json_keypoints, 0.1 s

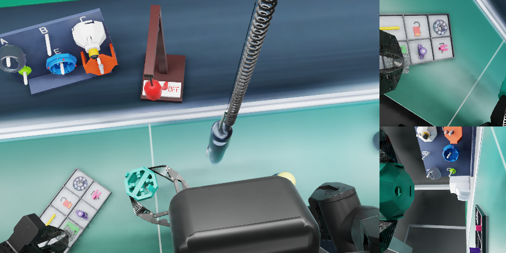R 259 164 159, 60 80 8, -80 60 0, 78. L 149 364 102, 28 -39 -88, -77 -64 3, 13. Camera 69 50 1217, 29 -3 -96, -11 -99 0
{"right": {"points": [187.4, 68.0, 149.1, 298.3, 134.5, 159.2, 219.6, 193.2, 159.3]}, "left": {"points": [115.3, 410.7, 207.4, 136.3, 353.8, 102.5, 161.8, 374.8, 101.4]}}

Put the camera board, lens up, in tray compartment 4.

{"right": {"points": [187.1, 68.1, 149.2, 292.9, 138.3, 159.2, 224.6, 189.4, 159.3]}, "left": {"points": [92.1, 434.5, 190.0, 122.1, 385.7, 84.0, 136.5, 399.6, 83.6]}}
